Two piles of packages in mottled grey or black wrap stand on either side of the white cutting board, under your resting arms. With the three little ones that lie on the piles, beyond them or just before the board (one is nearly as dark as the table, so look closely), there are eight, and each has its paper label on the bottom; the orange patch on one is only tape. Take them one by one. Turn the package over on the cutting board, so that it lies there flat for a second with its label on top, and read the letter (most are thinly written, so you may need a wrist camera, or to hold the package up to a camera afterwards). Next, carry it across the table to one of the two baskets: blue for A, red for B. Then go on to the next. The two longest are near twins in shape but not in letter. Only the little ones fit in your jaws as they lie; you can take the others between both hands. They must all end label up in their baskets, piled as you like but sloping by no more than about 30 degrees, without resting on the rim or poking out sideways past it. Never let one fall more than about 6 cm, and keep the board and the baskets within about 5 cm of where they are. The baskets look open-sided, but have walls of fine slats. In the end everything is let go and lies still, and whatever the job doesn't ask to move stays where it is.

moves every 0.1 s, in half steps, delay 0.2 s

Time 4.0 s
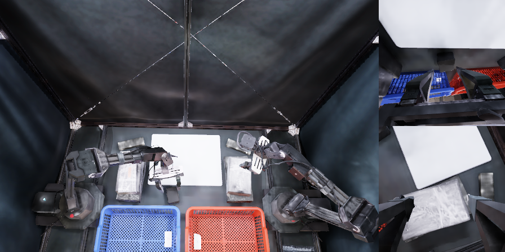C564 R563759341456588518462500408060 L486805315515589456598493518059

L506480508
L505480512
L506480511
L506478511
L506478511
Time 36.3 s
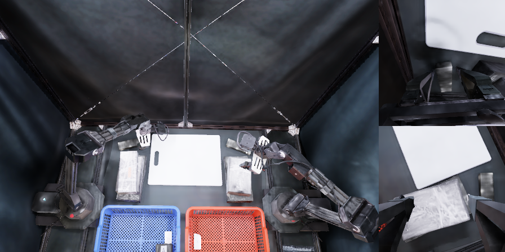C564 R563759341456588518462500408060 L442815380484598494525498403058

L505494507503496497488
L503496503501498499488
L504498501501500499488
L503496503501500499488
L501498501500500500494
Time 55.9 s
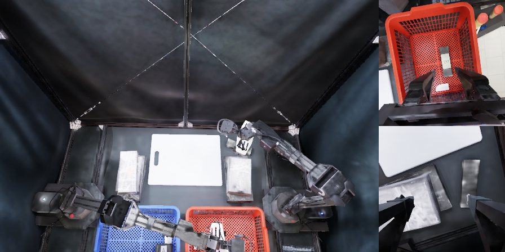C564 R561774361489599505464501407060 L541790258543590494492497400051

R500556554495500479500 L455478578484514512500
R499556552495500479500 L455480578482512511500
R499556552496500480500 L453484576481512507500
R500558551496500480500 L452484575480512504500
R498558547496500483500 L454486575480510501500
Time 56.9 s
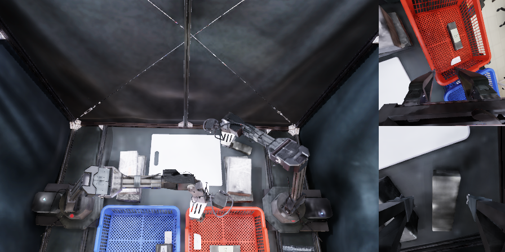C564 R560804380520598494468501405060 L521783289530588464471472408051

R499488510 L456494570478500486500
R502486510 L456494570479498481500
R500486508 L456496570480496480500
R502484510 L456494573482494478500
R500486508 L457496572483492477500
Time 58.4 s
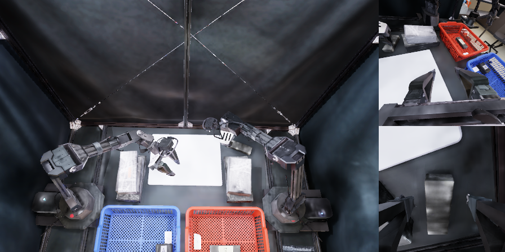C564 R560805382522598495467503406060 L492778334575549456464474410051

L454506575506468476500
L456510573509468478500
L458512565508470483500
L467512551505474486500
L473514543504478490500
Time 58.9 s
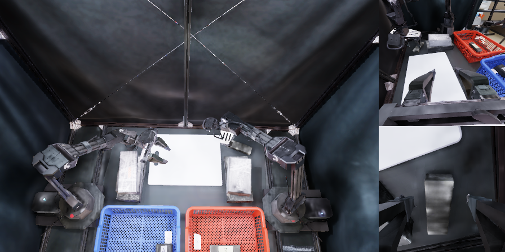C564 R560805382522598495467503406060 L483778350590536477480489403051

L478512537502480491500
L479512532503484494500
L480514528500486494500
L483512525500488494500
L487512518498490496500
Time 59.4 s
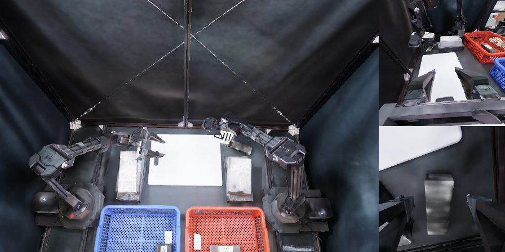C564 R560805382522598495467503406060 L478778358595531492493497400051

L490512518498492496500
L490514518500490497500
L487516518500490497500
L488514516498492496500
L491514513497494497500
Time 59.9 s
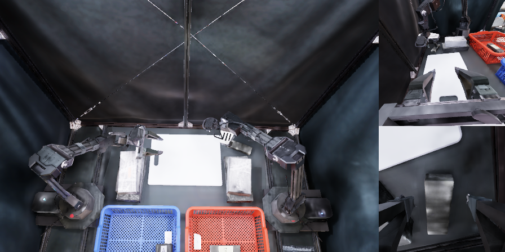C564 R560805382522598495467503406060 L476778361596528499499500400051

L493514507494496497500
L495514506494498500500
L496512504494498500500
L496514504494498500500
L496514504494498500500
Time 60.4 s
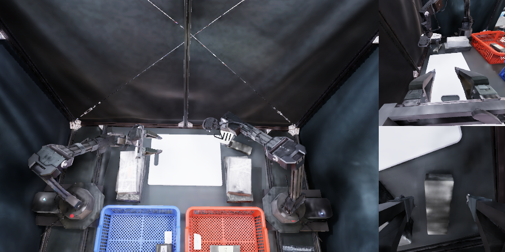C564 R560805382522598495467503406060 L475778362596527502501502400051

L497512503494498500500
L497512503
L499510499
L500506497
L500502500
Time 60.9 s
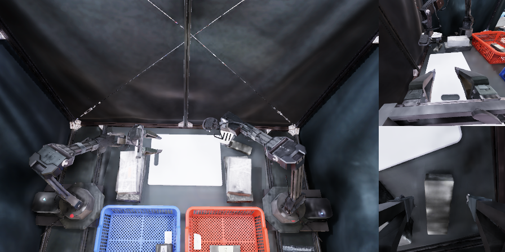C564 R560805382522598495467503406060 L475780363596527502502500400051

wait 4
R501506499
R504512498499502499500
R506522500497504497500
R510532495494506495500
R511534494493504496500
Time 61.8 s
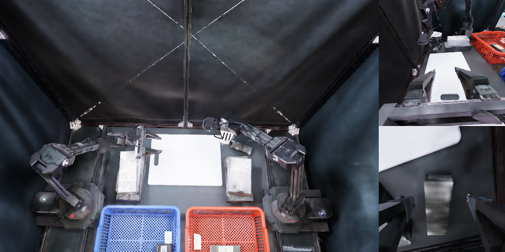C564 R560805382521598496466503406060 L475780363596528502502499400051

R508534494494504497500
R507534493496504496500
R508534491494504495500
R510532492494502495500
R508528491494502495500
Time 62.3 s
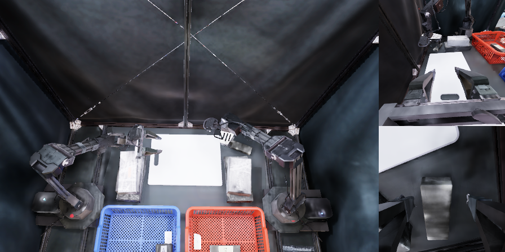C564 R561809383522597493463502407060 L475780363596528502502499400051

R508528491494502497500
R510530492493504496500
R510528492493502496500
R507522493
R504516493
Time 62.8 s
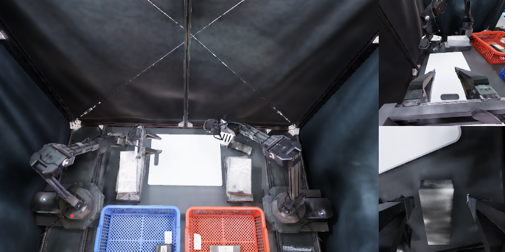C564 R562813382523597491462501408060 L475780363596528502502500400051

R504516493497500497494
R504514493497500497494
R503514494497500497488
R501510493497500497488
R501508496499500499488
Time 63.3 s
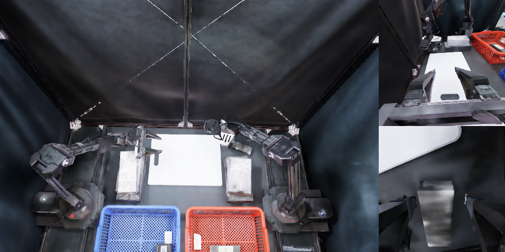C564 R563814382524597490461500408053 L475780363596528502502500400051

R501504496499500499488
R501502499500500500488
R501502499500500500488
R503502497499500499494
R500502497500500500494
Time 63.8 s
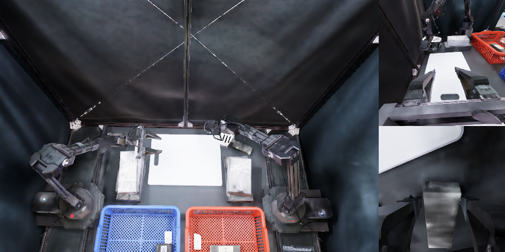C564 R563815382524597490461500408041 L475780363596528502502500400051

R500502497500500500494
R500502500500500500504
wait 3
R501492499
R500482500
R495460503503502503500
R486440506506502508500
R471418517514504515500
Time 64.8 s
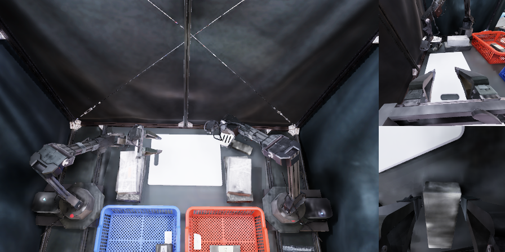C564 R563814381525596489461499408041 L475780363596528502502500400051

R459408525520504520500
R449406530523506526500
R442408531526506528500
R437410532529506531500
R431410532530506532500
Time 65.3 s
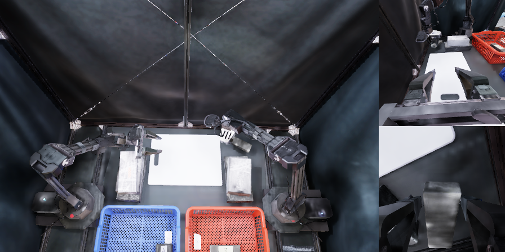C564 R559802383516599494457502410041 L475780363596528502502500400051

R427412531530506535500
R425412530532506537500
R424416528533508538500
R422416527533508538500
R422422521533508538500
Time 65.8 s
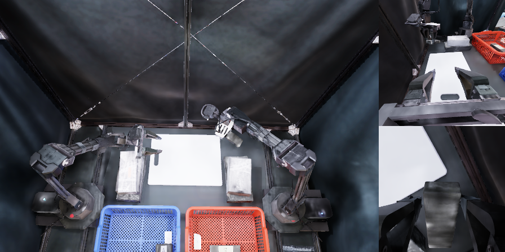C564 R547789388495599512450508414041 L475780363596528502502500400051

R424430515533508538500
R424436510535508539500
R424440507535508539500
R425448503535506539500
R426450498535506539500
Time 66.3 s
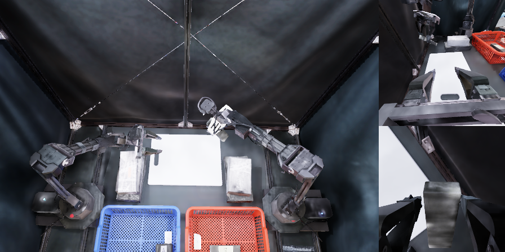C564 R533778392472590535439512421041 L475780363596528502502500400051

R427454494533506538500
R429460490532504537500
R434464489533502532500
R438470485530502530500
R445474486528498525500
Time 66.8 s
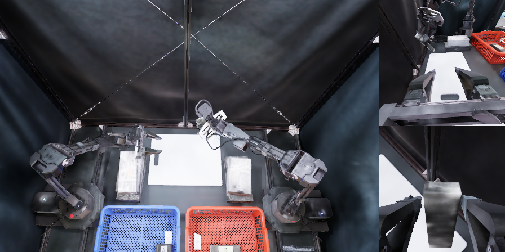C564 R519774391456571555429510430041 L475780363596528502502500400051

R450480484526496518500
R454490483525496514500
R455496484525496511500
R452500481526496513500
R452504479528498514500
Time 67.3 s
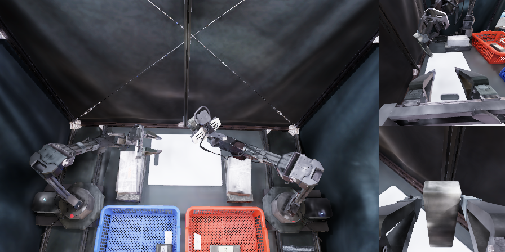C564 R510771389447552567423504437041 L475780363596528502502500400051

R443510473529500518500
R439514469531502522500
R437522468533502527500
R440528468533504527500 L501498499
R454538467528504523500 L503500500499500507500
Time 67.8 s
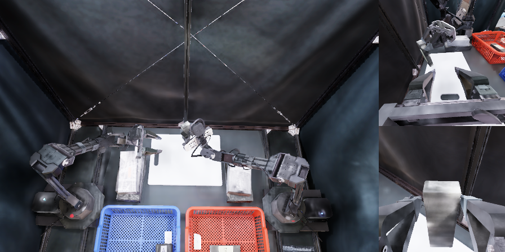C564 R501776384444532577419502441041 L475780363596528502502500400051

R464538465524502519500 L508504497499502516500
R485530463515500513500 L512514495502502528500
R503522457510500509500 L521518492503504535500
R520518445504498504500 L522536490504506541500
R532526435499498499500 L522546493504506544500
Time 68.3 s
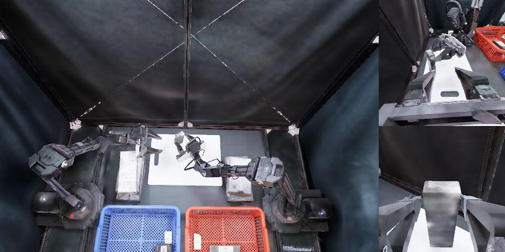C564 R495787378445513582417500444041 L475783363592539502503498400051

R536532427488498492500 L521560495504506544500
R537538429479498487500 L519574493505508542500
R533544433472498480500 L515568495505506534500
R531544442466498478500 L511556497504506525500
R526542450463498475500 L508534500504504514500
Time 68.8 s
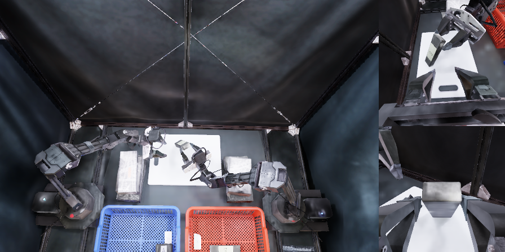C564 R503793366446520581417500445041 L479794362576565499500498400051

R522538458462498477500 L506518500502502507500
R516540464462498477500 L504506498
R511534470466498481500 L504502498
R506522481477500487500 L505500497
R499514489483500492500 L504502496
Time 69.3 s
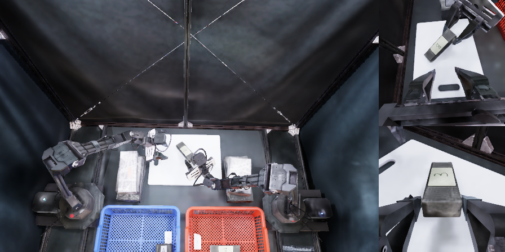C564 R509805356452552571417501444041 L480800362570571498499498400051

R494508497486500495500 L503502497
R492504500488500495500
R490502499490500496500
R490502502491500498500
R490502502491500498500
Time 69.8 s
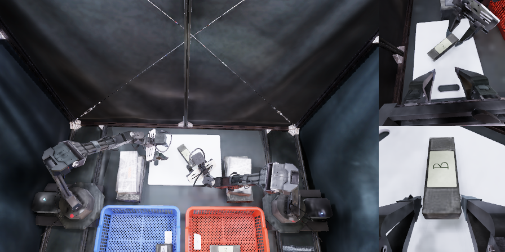C564 R511811353458566562418500443041 L480801362570572498499499400051

R492504503493500496500
R490504502494500497500
R492502503497500500514
R492498506499500501514
R489494506501500501510
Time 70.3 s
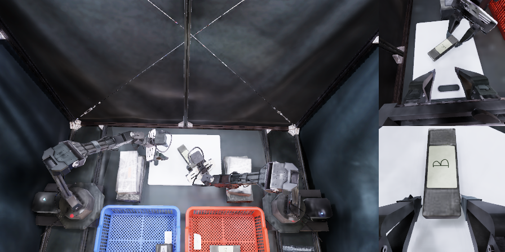C564 R511813352460571558418500443043 L481801362570572498499499400051

R490492508
R491490510
R486488506
R492492506
R497496506
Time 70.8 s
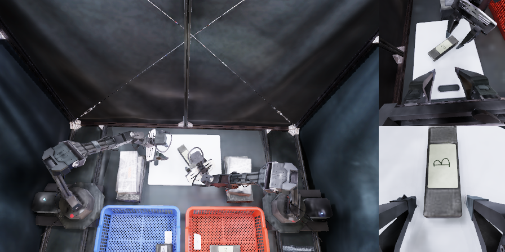C564 R510813352460572557418499443054 L481801362570572498499499400051

R496496504
hold
hold
hold
hold
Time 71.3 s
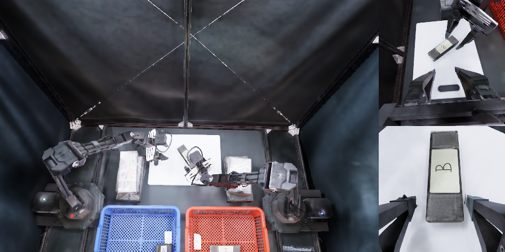C564 R510813353460571558418499443054 L481801361570572498498499400051

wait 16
R497494503497500500500
R496492507494500497500
R488490519487502494500
R480486528481502491500
R475494534477504490500
R475506531474506490500
R479510524478506494500
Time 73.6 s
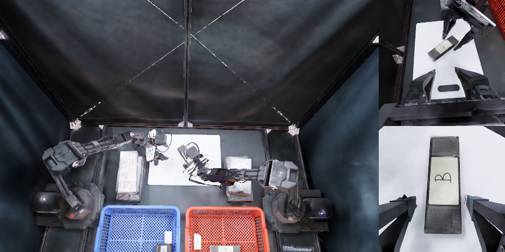C564 R508811356464577552419502441054 L481801361570572498498499400051

R482510517484506497500
R488506508492504500500
R490500502
R493498499497500503460
R493494499500500503460
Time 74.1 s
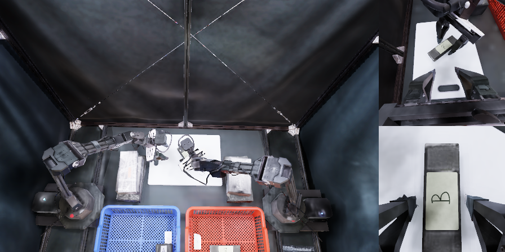C564 R505814361470585544417500444054 L481801361570572498498499400051

R494496500500500503460
R494494500500500503460
R494494500500500503460
R496496502500500503460
R497486500
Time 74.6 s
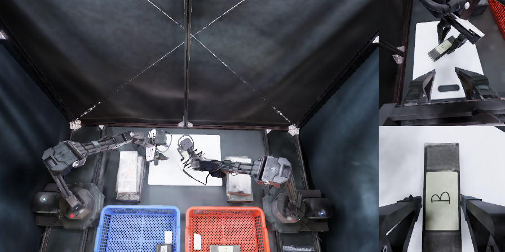C564 R505814361470585544418500443041 L481801361570572498499499400051

R500478497
R504458490500496500490
R505436483501494501490
R512426465500488503490
R523430451500486500490
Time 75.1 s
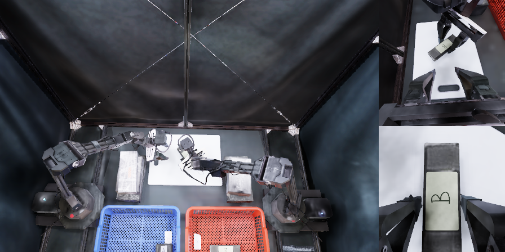C564 R505811360470585543418500443041 L481801361570572498499499400051

R528438433500482500490
R530446428500480500490
R533450425500478500490
R536456424499478499490
R537462423500476497490
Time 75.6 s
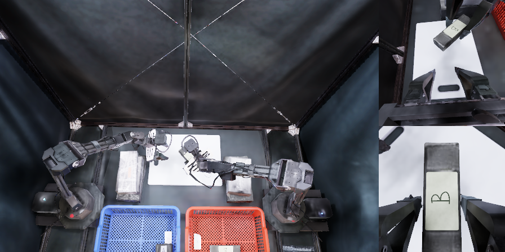C564 R509796351464584540424499435041 L481801361570572498499499400051

R538464421500476497490
R540470420500476497490
R540472420499476499490
R540474420499476499490
R539478417498476496490
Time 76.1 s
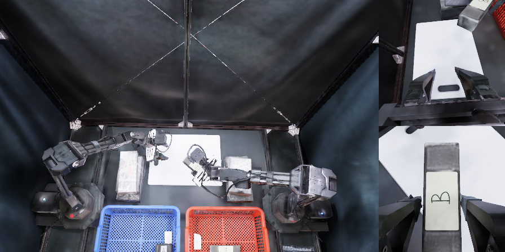C564 R515786336457584534436499423041 L481801361570572498499499400051

R541482416500474494490
R544488416498474496490
R544490418500474497490
R544496418500474497490
R544500416501474496490
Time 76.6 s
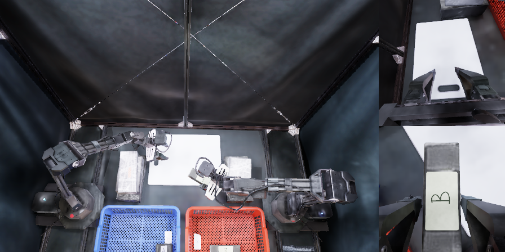C564 R523779320452584526450498413041 L481801361570572498499499400051

R545504417500474494490
R545508417500474494490
R544512418500474494490
R542516417501472496490
R545518420503472494490
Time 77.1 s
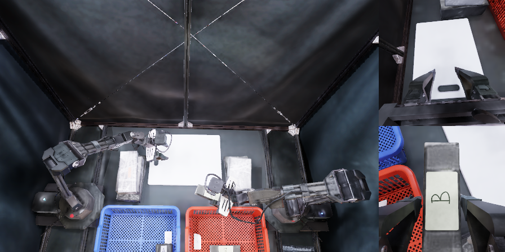C564 R530776303447583517466498406041 L481801361570572498499499400051

R547522418503474494490
R545526420503474494490
R544532421503474494490
R543536425503474494490
R542548433503476494490
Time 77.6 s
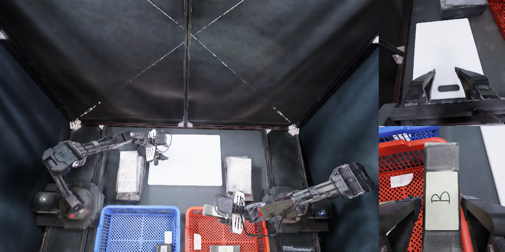C564 R538777285445583507485498401041 L481801361570572498499499400051

R539554438504478496490
R531568453504482496490
R524582468504486496490
R518594486504492496490
R514598494505494494490
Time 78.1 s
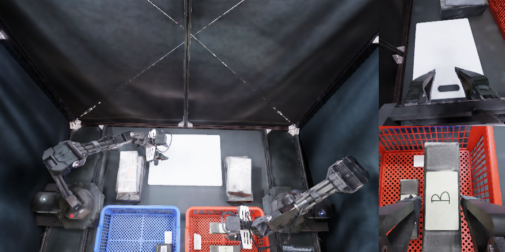C564 R545785272445583498499497400041 L481801361570572498498499400051

R513574501505494494490
R514566499505494494490
R513564501505496494490
R513566504505496494490
R516552503505494494490
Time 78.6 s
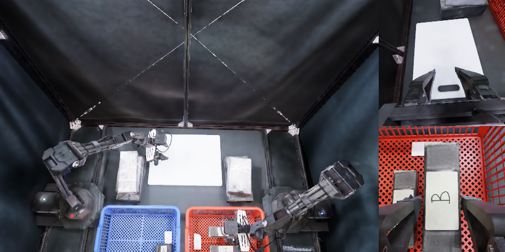C564 R545798270444583498499497400041 L481801361570572498498499400051

R516546506505494494490
R516544509505498494490
R515542508505498494490
R515540511508498494490
R518538510507498493490
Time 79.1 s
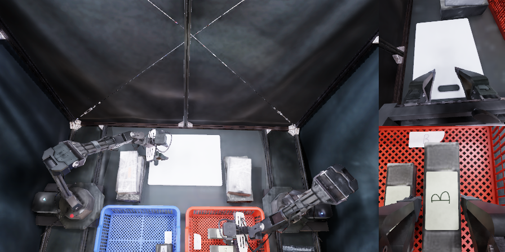C564 R545805269444583497500496400041 L481801361570572498498499400051

R516532509505496494490
R518532510505498494490
R518534510505498494490
R516530512505498494490
R518526510505498494490
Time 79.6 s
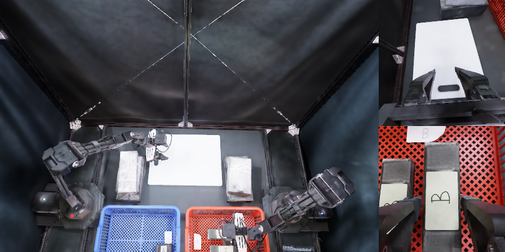C564 R545809269445583497501497400041 L481801361570572498498499400051

R518522513505500494490
R518520513505500494490
R518520513507500493490
R516518512505500494490
R513514509504500496490
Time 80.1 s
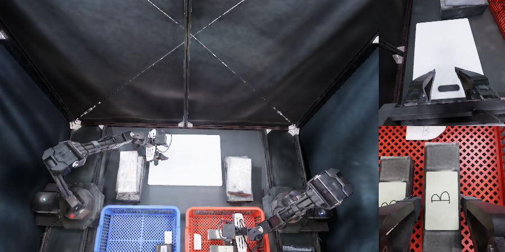C564 R545810269445583497502497400041 L481801361570572498498499400051

R509508505
R503504503
hold
hold
hold
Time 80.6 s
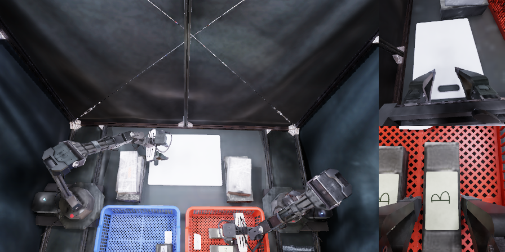C564 R547812270447585498502499400041 L481801361570572498498499400051

hold
R500500500500500500514
R500500500500500500512
R501500499500500500510
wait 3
R500488500 L494490500500500500494
